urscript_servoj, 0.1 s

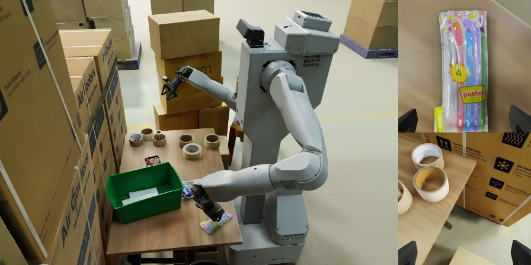R joints 1 -17 -33 105 28 -41 76, 526 -485 221, 70 31 -65, 41 -91 0, 79. L joints 17 79 -52 -105 -18 -35 65, 337 418 73, -28 -18 -94, -54 84 0, 81. Camera 502 1334 1161, -9 -82 -56, -99 11 0
servoj([0.0173, -0.2933, -0.5778, 1.8345, 0.4813, -0.7212, 1.3280]) # right
rq_move(32) # right
servoj([0.2908, 1.3864, -0.9109, -1.8247, -0.3215, -0.6096, 1.1415]) # left
rq_move(26) # left

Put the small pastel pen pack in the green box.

rq_move(28) # right
servoj([0.2883, 1.3854, -0.9124, -1.8266, -0.3279, -0.6122, 1.1368]) # left
rq_move(22) # left
